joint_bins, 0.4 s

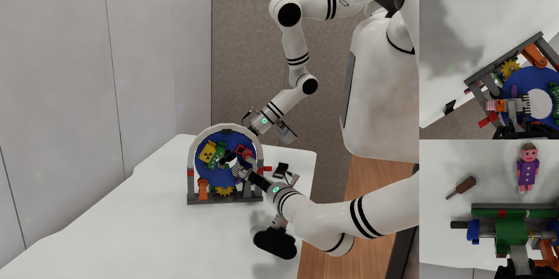R joints 100 110 -58 103 -12 -69 190, 391 -111 90, 65 30 -69, -42 91 0, 24. L joints 11 -105 -48 -70 -152 44 -183, 253 26 121, 51 -84 -21, 78 35 51, 20. Camera 117 763 515, 32 -88 -37, -94 -34 0

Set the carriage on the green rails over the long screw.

130 130 132 129 133 128 125 0 128 128 128 128 128 128 128 79
